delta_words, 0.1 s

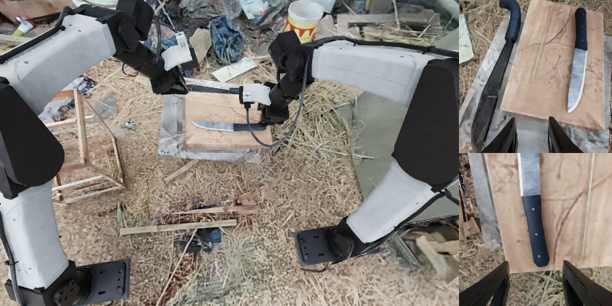R 120 511 345, -29 95 6, 0 -6 100, 53. L -110 461 405, 53 83 19, 30 3 -95, 31. Camera 797, 5 92 40, 100 -5 0

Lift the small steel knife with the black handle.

R left 24 down 16 away 4 ccw 9 tipleft 1 close 1 L right 35 down 29 away 14 tipaway 1 cw 15 tipright 2 close 1
